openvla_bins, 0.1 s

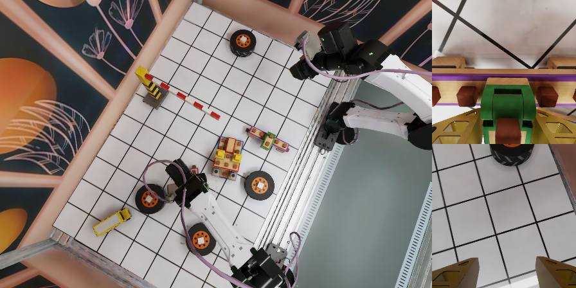R 284 -275 806, -41 -23 88, 69 -71 14, 47. L -62 162 837, 0 17 99, -13 -98 17, 31. Camera 924, 0 -18 -98

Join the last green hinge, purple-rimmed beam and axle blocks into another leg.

128 128 128 128 128 128 130 129 128 129 126 129 128 142
